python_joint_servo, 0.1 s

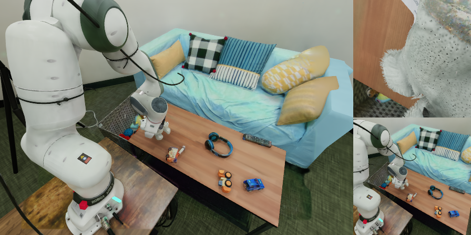R joints 10 20 4 -146 102 158 24, 406 129 98, 19 43 -88, -88 -33 -35, 52. Camera 3 -359 820, 56 40 -73, 58 -82 0
arm.servo_j([0.170, 0.345, 0.061, -2.541, 1.774, 2.766, 0.427])
arm.gripper.move(0.052)

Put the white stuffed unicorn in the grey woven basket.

arm.servo_j([0.159, 0.313, 0.071, -2.564, 1.773, 2.755, 0.427])
arm.gripper.move(0.048)
